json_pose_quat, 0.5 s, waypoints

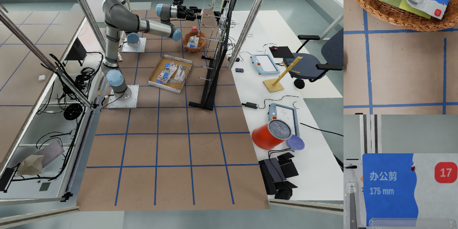R 647 -33 496, 97 -23 1, -23 -97 0, 82. L 469 371 354, 0 0 -100, 0 -100 0, 87. Camera 433 -1113 997, -1 48 -87, 100 -1 -1
{"right": {"position": [0.647, -0.033, 0.496], "rotation": [0.081, 0.699, -0.080, 0.706], "gripper": 0.082}, "left": {"position": [0.469, 0.371, 0.354], "rotation": [0.002, 1.000, 0.000, 0.000], "gripper": 0.087}}

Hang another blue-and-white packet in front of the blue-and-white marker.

{"right": {"position": [0.674, -0.041, 0.490], "rotation": [0.079, 0.699, -0.078, 0.706], "gripper": 0.042}}
